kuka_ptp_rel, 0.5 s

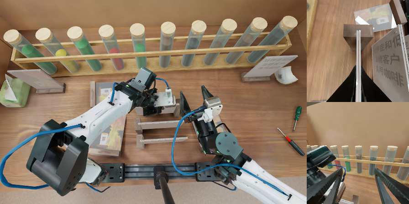R joints 47 42 11 35 31 0, 257 -105 272, 96 26 7, 27 -96 -4, 71. L joints -34 97 59 -33 28 49, 257 -11 105, 0 -56 -83, -100 -4 3, 6. Camera 62 27 786, 31 -1 -95, -2 -100 0

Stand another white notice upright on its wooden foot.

R: PTP_REL {A1 12.54, A2 4.37, A3 -0.04, A4 6.13, A5 9.35, A6 -2.13}
R: GRIP(72.0)
L: PTP_REL {A1 0.04, A2 -0.05, A3 -0.01, A4 0.18, A5 0.51, A6 0.04}
L: GRIP(0.0)
